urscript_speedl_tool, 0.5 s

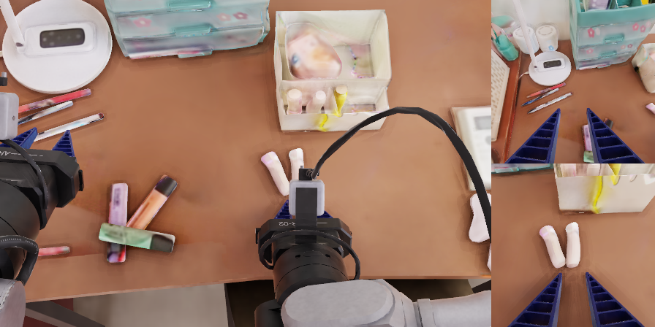R 78 856 251, -2 63 78, 100 0 2, 32. L -223 649 273, 6 58 81, 100 0 -8, 37. Camera 873, 0 94 34, 100 0 0

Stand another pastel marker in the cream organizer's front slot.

speedl(in_tool([0.024, 0.001, 0.042, 0.00, 0.00, 0.00]), a=5) # right
rq_move(174) # right
speedl(in_tool([0.000, 0.000, 0.000, 0.00, 0.00, 0.00]), a=5) # left
rq_move(167) # left
